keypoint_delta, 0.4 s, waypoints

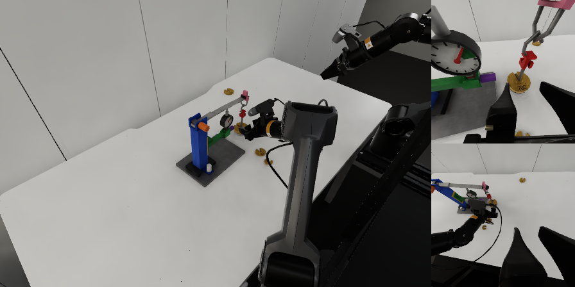R 347 405 738, -56 76 34, 60 9 79, 36. L 120 616 730, -53 50 68, 79 0 61, 62. Camera 686, 0 69 72, 100 0 0

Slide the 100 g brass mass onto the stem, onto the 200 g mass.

R476495518485493491506497519 L520482473497499497504499503
